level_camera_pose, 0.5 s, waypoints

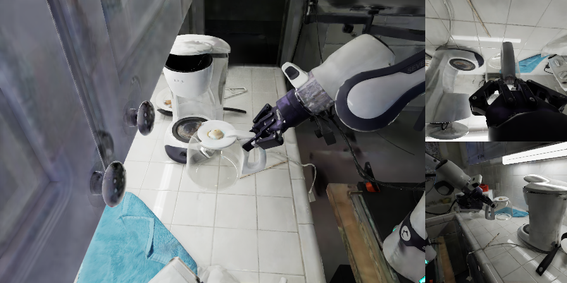R 85 489 560, -69 72 0, 0 0 -100, 29. Camera 681, 0 66 75, 100 0 0
R521622390431572500500500400029

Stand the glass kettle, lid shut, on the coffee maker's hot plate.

R516626393441573534451501413000
